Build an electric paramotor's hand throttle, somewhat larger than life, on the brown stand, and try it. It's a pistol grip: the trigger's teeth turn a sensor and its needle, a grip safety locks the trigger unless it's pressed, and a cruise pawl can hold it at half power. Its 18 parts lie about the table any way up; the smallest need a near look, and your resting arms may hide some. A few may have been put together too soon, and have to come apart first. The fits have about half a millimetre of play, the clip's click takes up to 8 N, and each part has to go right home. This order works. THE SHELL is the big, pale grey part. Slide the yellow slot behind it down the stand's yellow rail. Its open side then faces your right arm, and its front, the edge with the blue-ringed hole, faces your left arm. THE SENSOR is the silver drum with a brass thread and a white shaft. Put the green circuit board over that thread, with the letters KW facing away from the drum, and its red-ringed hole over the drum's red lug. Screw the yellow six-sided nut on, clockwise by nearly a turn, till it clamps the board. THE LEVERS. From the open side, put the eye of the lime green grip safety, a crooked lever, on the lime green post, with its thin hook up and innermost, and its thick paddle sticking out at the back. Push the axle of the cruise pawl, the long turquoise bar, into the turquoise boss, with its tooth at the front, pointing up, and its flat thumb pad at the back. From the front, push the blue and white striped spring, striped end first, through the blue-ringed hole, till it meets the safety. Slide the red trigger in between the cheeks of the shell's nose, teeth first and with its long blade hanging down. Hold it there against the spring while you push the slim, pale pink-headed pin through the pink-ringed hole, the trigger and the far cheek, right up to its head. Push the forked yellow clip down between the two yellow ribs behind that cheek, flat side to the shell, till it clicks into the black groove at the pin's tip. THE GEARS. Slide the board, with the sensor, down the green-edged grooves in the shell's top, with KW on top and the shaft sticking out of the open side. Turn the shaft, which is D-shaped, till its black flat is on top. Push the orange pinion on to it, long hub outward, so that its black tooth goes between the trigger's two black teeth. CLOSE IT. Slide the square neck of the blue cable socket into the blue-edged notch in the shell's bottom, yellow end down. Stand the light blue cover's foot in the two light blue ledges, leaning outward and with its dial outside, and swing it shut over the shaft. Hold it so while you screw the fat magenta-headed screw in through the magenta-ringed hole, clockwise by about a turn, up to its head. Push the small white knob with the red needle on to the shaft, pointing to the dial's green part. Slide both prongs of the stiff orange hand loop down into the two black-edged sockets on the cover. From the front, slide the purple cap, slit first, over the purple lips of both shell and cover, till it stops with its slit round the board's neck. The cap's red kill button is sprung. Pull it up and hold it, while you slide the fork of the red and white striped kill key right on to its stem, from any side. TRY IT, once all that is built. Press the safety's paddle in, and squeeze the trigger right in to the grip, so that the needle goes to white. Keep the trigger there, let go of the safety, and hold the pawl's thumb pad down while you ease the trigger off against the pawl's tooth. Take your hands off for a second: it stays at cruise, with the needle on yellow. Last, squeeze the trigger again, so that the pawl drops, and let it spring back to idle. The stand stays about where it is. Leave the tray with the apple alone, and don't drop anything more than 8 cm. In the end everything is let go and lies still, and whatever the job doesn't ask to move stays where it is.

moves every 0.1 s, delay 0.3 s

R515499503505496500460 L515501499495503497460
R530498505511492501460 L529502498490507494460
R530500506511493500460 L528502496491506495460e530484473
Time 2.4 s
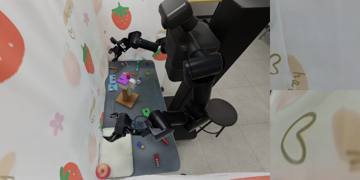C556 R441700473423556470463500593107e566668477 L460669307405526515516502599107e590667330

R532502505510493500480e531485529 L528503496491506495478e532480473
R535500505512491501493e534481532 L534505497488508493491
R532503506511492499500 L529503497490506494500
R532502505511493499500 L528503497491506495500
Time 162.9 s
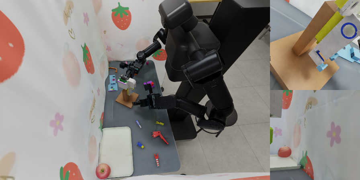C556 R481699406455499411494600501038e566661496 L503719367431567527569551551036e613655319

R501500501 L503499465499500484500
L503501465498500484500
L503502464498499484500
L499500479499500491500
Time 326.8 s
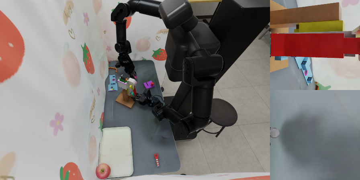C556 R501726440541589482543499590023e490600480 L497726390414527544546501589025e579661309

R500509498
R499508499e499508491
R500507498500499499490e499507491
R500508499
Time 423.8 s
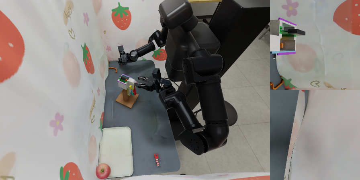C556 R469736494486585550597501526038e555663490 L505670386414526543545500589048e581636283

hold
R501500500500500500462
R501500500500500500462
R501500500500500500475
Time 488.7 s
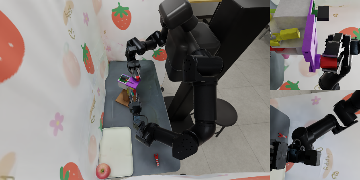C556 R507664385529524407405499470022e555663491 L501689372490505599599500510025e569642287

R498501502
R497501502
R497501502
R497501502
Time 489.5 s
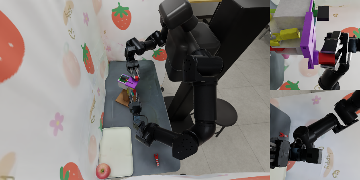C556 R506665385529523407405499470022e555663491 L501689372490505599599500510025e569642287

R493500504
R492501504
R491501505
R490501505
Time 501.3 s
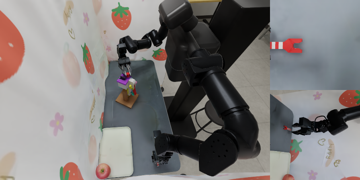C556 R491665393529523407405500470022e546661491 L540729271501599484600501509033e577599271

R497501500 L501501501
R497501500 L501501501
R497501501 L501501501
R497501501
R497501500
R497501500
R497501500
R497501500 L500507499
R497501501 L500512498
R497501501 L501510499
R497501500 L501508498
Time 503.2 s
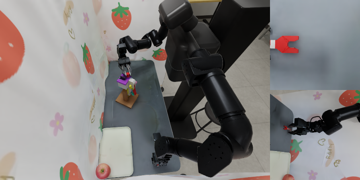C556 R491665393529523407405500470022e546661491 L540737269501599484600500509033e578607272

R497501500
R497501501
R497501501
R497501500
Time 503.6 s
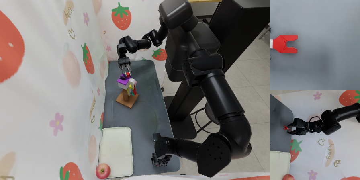C556 R491665393529523407405500470022e546661491 L540738269501599484600500510033e579608272

R497501500
R497501500
R497501500 L500500500500500500467
R497501501 L500500500500500500467
R497501501 L500500500500500500479
R497501500 L500500500500500500490
R497501500 L500500500500500500490
R497501500 L500500500500500500490
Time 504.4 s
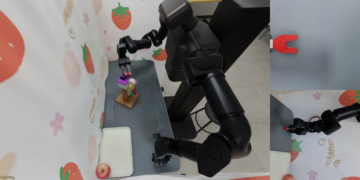C556 R491665393529523407405500470022e546661491 L540738269501599484600500509012e578607272

R497501500
R497501501
R497501501
R497501500
R497501500
R497501500
R497501500
R497501501
R497501501 L499481504501498501490
R497501500 L498462507502497502490
R497501500 L492459520505493505490
R497501500 L488466536508489507490
R497501500 L488475539508490506490
R497501500 L490480534506491505490
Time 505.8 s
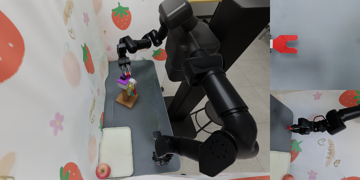C556 R491665393529523407405500470022e546661491 L540729272499599487599503515012e577599271

R497501501 L491483531505491505490
R497501501 L490484531506492506490
R497501500 L490484532506492506490
R497501500 L491485531506492505490
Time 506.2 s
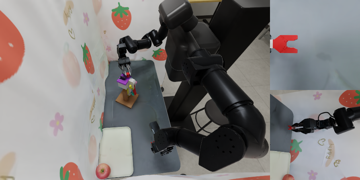C556 R491665393529523407405500470022e546661491 L535720287492600497595508531012e576591271

R497501500 L491485532506492504490
R497501500 L491485531506491504490
R497501501 L489484533507492504490
R497501501 L489485533508492504490
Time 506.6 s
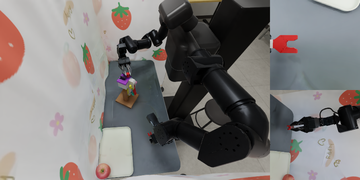C556 R491665393529523407405500470022e546661491 L532714300485599504589512544012e577589271

R497501500 L489485533508491504490
R497501500 L490485533507492503490
R497501500 L489484533508492503490
R497501500 L488483533508492503490
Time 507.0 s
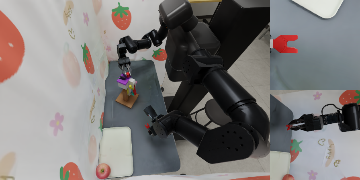C556 R491665393529523407405500470022e546661491 L528708312479597512582511557012e577589271

R497501501 L489484532508492502490
R497501501 L489483533509493501490
R497501500 L488482532509494499490
R497501500 L487482531509494499490
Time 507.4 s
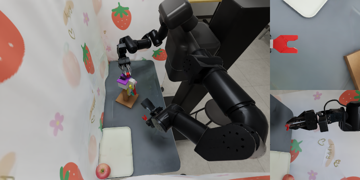C556 R491665393529523407405500470022e546661491 L525702326474595519573506568012e577591271

R497501500 L484477535506500495490
R497501500 L484473540502506489490
R497501500 L473466544497509493490
R497501501 L469464544492512496490
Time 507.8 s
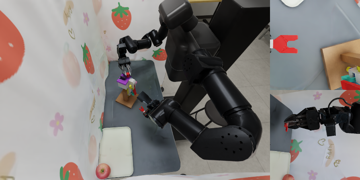C556 R491665393529523407405500470022e546661491 L522696339477593528567494574012e574599272

R497501501 L471463544490513497490e405523541
R497501500 L472463544486514496490e398485544
R497501500 L472464542482514497490e399459550
R497501500 L471467540480513498490e410444558
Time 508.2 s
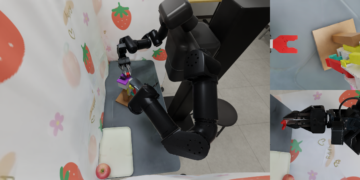C556 R491665393529523407405500470022e546661491 L516685354492597524573489568012e552622280

R497501500 L475479528487508500490
R497501501 L482491515494503502490
R497501501 L491498509e486480514
R497501500 L494498510498501500490e488478512
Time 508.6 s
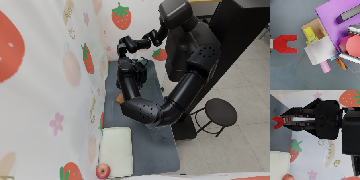C556 R491665393529523407405500470022e546661491 L507672371501600505583496556012e519612298

R497501500 L493497506497501501490
R497501501 L495498506
R497501501 L496499505
R497501500 L497499506499501499490e493483509
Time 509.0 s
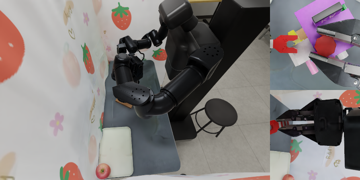C556 R491665393529523407405500470022e546661491 L503671376500600501584500555012e511603306

R497501500 L497499506e493481510
R497501501 L494498503
R497501501 L498499501
R497501501
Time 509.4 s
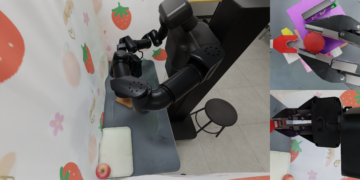C556 R491665393529523407405500470022e546661491 L502670379502600500584499554012e509600309

R497501501
R497501501
R497501500
R497501500
R497501501
R497501501
R497501501
R498499500
R500498500500500500490
R500496500
R499495501
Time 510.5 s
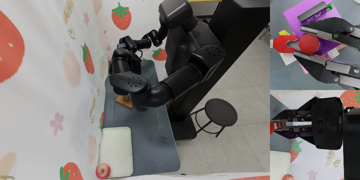C556 R491665393529523407405500470022e546661491 L501670379501600499584500554012e508598311

R499494501
R499495500
R499496500
R500497500
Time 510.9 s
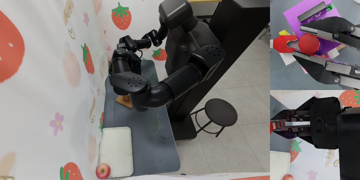C556 R491664393529523407404501470022e546661491 L501670379501600499584500554012e508598311

R500497500
R499498500
hold
hold
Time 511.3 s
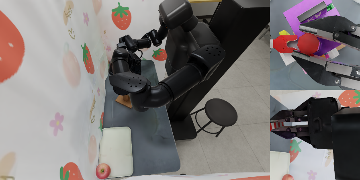C556 R491663393529523407405501470022e546661491 L501670379501600499584500554012e508598311

hold
L498500502499500500490
L497499505498499499490
L497499505
L497500503
L498501503
L498501503
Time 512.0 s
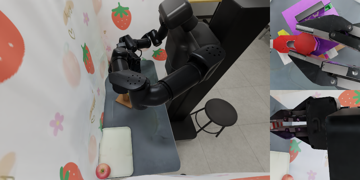C556 R491663393529523407405501470022e546661491 L500670380502600498584500554012e507597312

L498500503e498494503
L498500503e498493503
L496500504
L496501505
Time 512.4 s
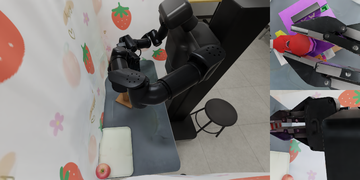C556 R491663393529523407405501470022e546661491 L500670381502600497584500555012e506597314

L496501506
L496500506
L497500506
L497500506
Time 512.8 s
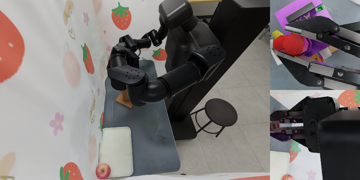C556 R491663393529523407405501470022e546661491 L498670383502600497584500555012e506595315

L497500505
L498500504
L498500503
L498500503
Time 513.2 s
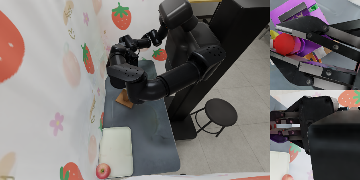C556 R491663393529523407405501470022e546661491 L497670385502600497584500555012e505595317

L498500502e499494502
Le500494501
hold
hold
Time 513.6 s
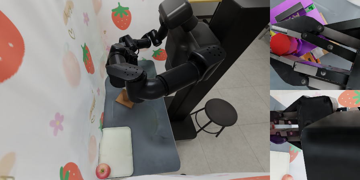C556 R491663393529523407405501470022e546661491 L497670386502600497584500555012e504595318

hold
R500502500
R500504500 L500501500
R500504500
R500503500
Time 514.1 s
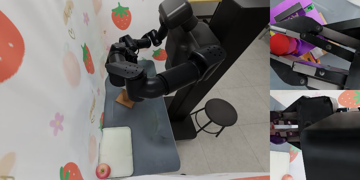C556 R491663393529523407405501470022e546661491 L497670386502600497584500555012e504594319

hold
hold
hold
hold
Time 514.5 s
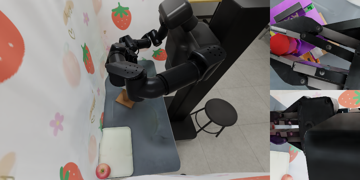C556 R491663393529523407405500470022e546661491 L497670386502600497584500554012e504594319

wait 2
R500502500500500499514 L500500500500500500514
R500501500500500500514 L500500501500500500509
R495497514501502500511 L500486500502500501506
R493494527502503499500 L500471499503500502500
R493495527502503499500 L497471498503500503500
R490499523504509499500 L497482489507499507500
R485501524506515498500 L500490480512499509500e526508451
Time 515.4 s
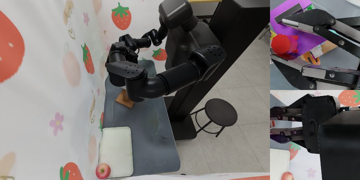C556 R489662397527523407404500472034e546660492 L497667386501600499584500555020e505593317

R489516519506516498500 L503500474515499510500
R493531511506516498500 L505507474515499510500
R501525504504509497500 L508507485509499504500
R503525503504509497500 L509512489509499505500
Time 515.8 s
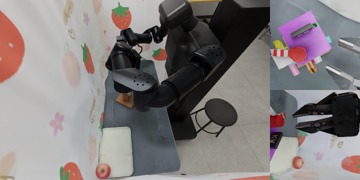C556 R482661406511529405401501488034e550658498 L495661380489599511583503556020e512592305

R498532504506515498500 L507519487512499509500
R504525501503509497500 L509515489508498504500
R505525500503509497500 L510516496509499504500
R499533502505514498500 L507521499513499509500
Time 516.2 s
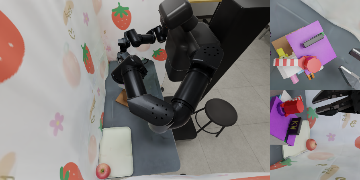C556 R479671409493536407400502508034e557658499 L496665373477594526582504557020e526602289

R505525500503509497500 L511517495508499504500
R504525498503509497500 L514516500508500503500
R498533499505514498500 L506517505512499509500
R504525497503509497500 L512516501507499503500
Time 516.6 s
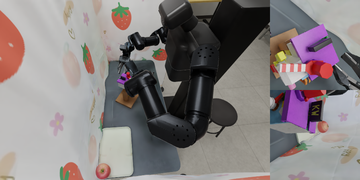C556 R477682411478542412403502525034e565660497 L497672371467586539580504559020e543609279

R502523489502506497500 L515519502507499502500
R494527484503508498500 L507518507512499508500
R498520485501505498500 L514519503508499503500
R502507492 L515520503508499503500
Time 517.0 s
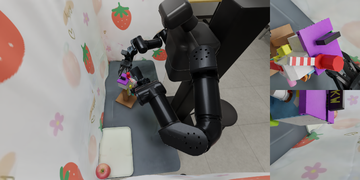C556 R476691411465547419408501540034e570661494 L498677372457576549579505561020e555611275

R502502498 L508520505512499508500
R503502498 L516529503514498506500
R503502498 L517530501514498507500
R503502498 L517530501513498507500
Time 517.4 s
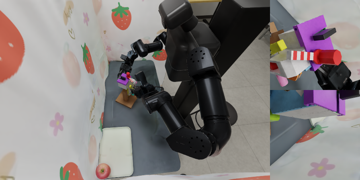C556 R474697408460549422411501546034e570663490 L500681376448561559578506562020e563614274

R502502499 L516530503513498507500
L514528504513499508500
L514529503513499508500
L511527504512498508500e504541521
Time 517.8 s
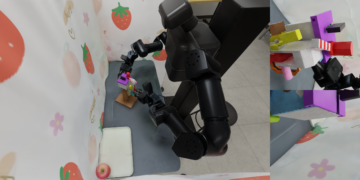C556 R474697407461549422411501546034e570663489 L504690377439539569576504565020e568621276

L509525504510499506500e505538523
L506519503508498505500
L501514504505499504500
L498510507504500502500
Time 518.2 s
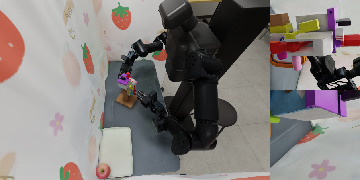C556 R475697407461549422411502546034e570663489 L508698379434516573574502567020e567635282

L496506506503500502500
L496505506
L496505505502499501500
L496504506503499502500
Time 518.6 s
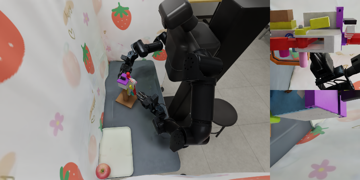C556 R475697407461549422411502546034e570663489 L508703381433506574574501567020e568644289

L497505505
L498503502
hold
hold
